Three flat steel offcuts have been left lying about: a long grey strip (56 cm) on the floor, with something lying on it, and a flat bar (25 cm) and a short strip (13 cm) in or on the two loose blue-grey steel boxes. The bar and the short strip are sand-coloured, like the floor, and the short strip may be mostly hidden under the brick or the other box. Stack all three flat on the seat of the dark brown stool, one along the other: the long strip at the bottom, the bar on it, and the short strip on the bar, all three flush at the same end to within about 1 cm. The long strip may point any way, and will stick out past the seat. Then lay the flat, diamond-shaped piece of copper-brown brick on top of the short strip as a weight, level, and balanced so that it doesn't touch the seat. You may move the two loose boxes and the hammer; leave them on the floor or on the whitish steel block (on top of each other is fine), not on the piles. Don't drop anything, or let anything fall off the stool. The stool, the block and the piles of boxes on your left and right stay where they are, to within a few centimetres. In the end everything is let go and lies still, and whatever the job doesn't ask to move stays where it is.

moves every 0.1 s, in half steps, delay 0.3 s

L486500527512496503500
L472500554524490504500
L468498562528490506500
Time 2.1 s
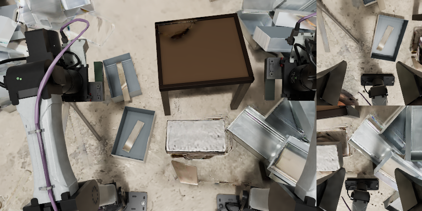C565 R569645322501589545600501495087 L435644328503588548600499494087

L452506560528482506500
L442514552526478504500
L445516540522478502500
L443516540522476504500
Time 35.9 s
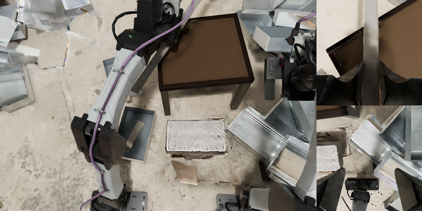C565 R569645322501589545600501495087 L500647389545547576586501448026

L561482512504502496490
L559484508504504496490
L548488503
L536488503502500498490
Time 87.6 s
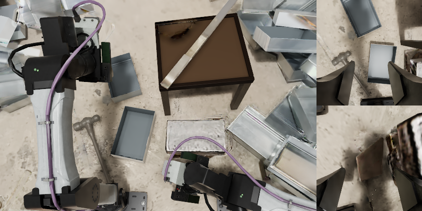C565 R502698277438573529526484595087 L444640345510575565599500485058

R486510507502498506495
R473518514505496514495
R479538516503496512495
R487544515501498508500
R489524511501498508500
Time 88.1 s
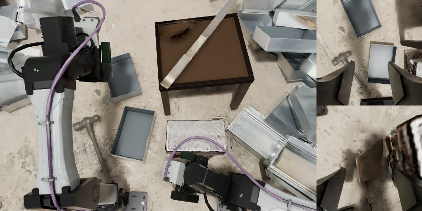C565 R502699278437572530526484595085 L444639345510575565599500485058

R488518507499498508500
R490518505498498506500
R496526502
R498526500496500502500
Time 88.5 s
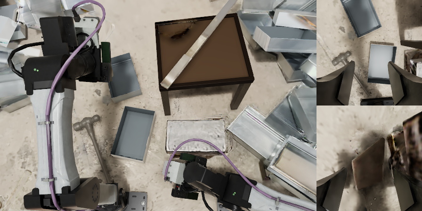C565 R502708280438572531526482595081 L444639345510575565599500485058

R496514500
R494510500
R494510500496500504500
R496508498
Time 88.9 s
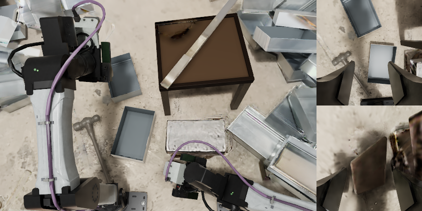C565 R502712280438572531526482595081 L444639345510575565599500485058

R496508500
R498510498
R500512498494500502500
R504514496494500500500
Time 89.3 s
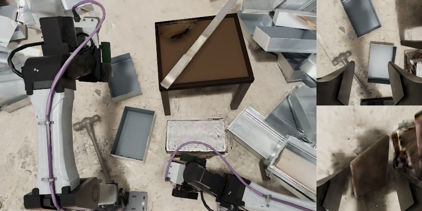C565 R502715280439573531526482595081 L444639345510575565599500485058

R502510496
R500506496
R498502496
hold
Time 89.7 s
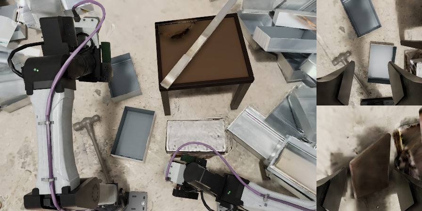C565 R503717280439573531526482595081 L444639345510575565599500485058

hold
hold
hold
hold
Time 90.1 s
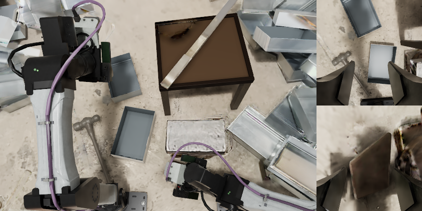C565 R503717280439573531526482595081 L444639345510575565599500485058

hold
hold
hold
hold
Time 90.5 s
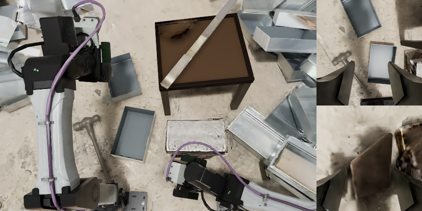C565 R503717280439573529526484595081 L444639345510575565599500485058

hold
R498502498494500500500
R496504494488500501500
R493504488484500503500
R491502483482498505500
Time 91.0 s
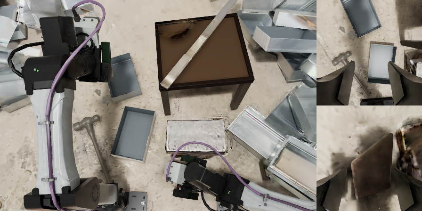C565 R503717279438573529526484595081 L444639345510575565599500485058

R490500479482498505500
R492500474482498503500
R494500472482496503500
R494502466480496503500
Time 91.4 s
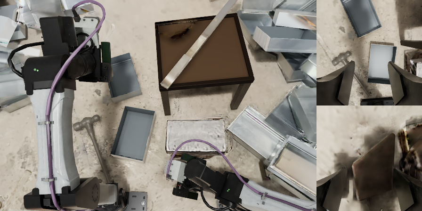C565 R502718279437574525527490596081 L444639345510575565599500485058

R491502463478496504500
R493502464480496501500
R496502468482494501500
R496502472486494499460
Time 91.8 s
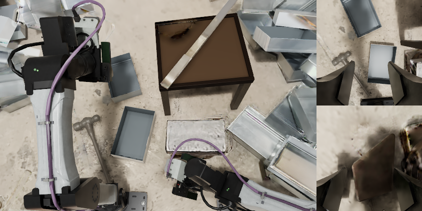C565 R502718278437573524529493596081 L444639345510575565599500485058

R498502472486494499460
R498502474488494499460
R498502476488494499460
R498502476488494499460
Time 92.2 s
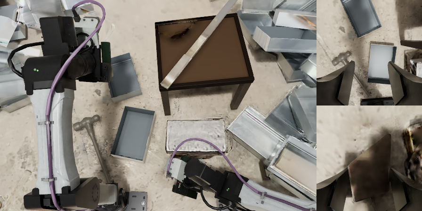C565 R501718278436573522529497596068 L444639345510575565599500485058

R498504476488494499490
R498502476488494499490
R498502476488494499490
R498502476488494499490
R498502476488494499490
R498502476488494499490
R498502476488494499490
R498502476490494499490
R498490478490494499490
R498478478490494499490
R499456480492494499490
R499434490
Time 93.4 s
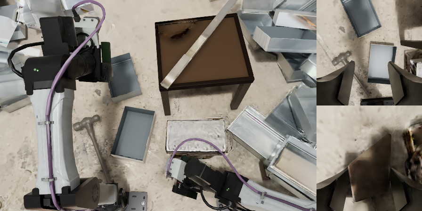C565 R501718277436573522529497596068 L444639345510575565599500485058

R494406500
R485380511509502507490
R487364513513508507490
R497362508512512503490
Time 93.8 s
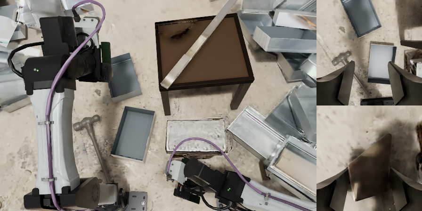C565 R503716272439578512526505596068 L444639345510575565599500485058

R509360511512520499490
R518358521512526495490
R517354545514532497490
R514352561516532499490
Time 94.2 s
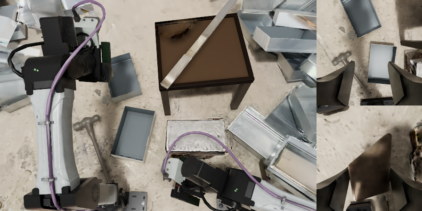C565 R501699270438578510526508596068 L444639345510575565599500485058

R512364585518536501490
R514372607518540503490
R517384625520546503490
R516390633520546505490
